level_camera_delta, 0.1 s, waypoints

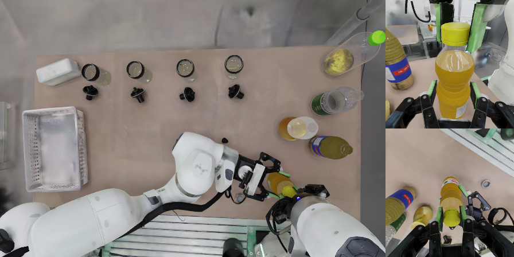R 169 665 -167, 1 100 1, -85 1 -53, 32. L 168 762 -164, 89 22 -40, -40 0 -91, 61. Camera 852, -14 99 1, 99 14 0

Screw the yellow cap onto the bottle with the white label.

R500496501501500500468 L500500497500500500460
